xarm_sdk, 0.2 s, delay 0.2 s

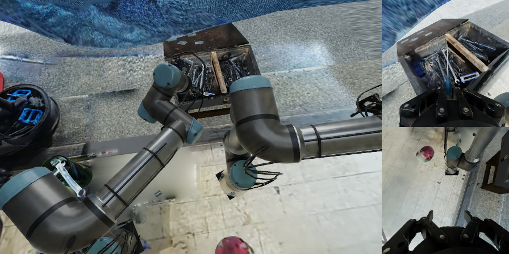R -63 -709 419, 0 18 -98, 100 -1 0, 87. L 427 -282 312, 26 -41 -87, -84 -55 0, 16. Camera -24 -44 1083, 34 -18 -92, -47 -88 0
right.set_servo_cartesian([-62.7, -708.9, 418.8, -179.7, -10.4, 89.1])
right.set_gripper_position(845)
left.set_servo_cartesian([426.9, -282.4, 311.9, 179.8, -29.1, -56.8])
left.set_gripper_position(158)

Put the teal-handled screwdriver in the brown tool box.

right.set_servo_cartesian([-62.9, -709.0, 418.8, -179.7, -10.4, 89.1])
left.set_servo_cartesian([433.1, -286.6, 288.0, 180.1, -28.6, -55.8])
left.set_gripper_position(315)
